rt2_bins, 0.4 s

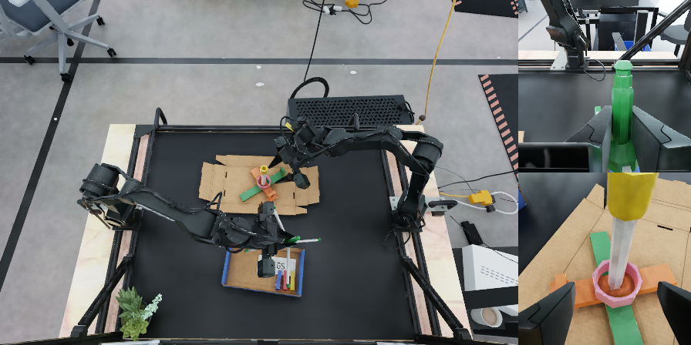R 139 -30 83, -31 76 -57, 93 37 -1, 57. L -114 -66 210, 0 -95 -32, -100 0 0, 12. Camera -294 19 1025, 42 0 -91, 1 -100 0

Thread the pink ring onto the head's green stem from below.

0 123 153 94 129 128 134 71 128 128 128 128 128 127 255
